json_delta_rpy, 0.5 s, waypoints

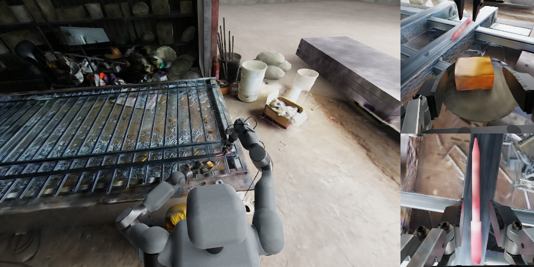R 662 -192 101, -6 33 -94, 98 17 0, 29. L 570 -60 93, 52 -77 -38, -83 -57 1, 61. Camera -120 38 1153, 70 -4 -71, -9 -100 -3

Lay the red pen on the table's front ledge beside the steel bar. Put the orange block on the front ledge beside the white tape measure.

{"right": {"position": {"x": -0.1, "y": 0.5, "z": -5.3}, "rotation": {"roll": -0.1, "pitch": -0.2, "yaw": 0.0}, "grip": 0.00}, "left": {"position": {"x": 4.0, "y": -4.5, "z": -1.7}, "rotation": {"roll": 0.0, "pitch": -0.4, "yaw": -0.2}, "grip": 0.28}}
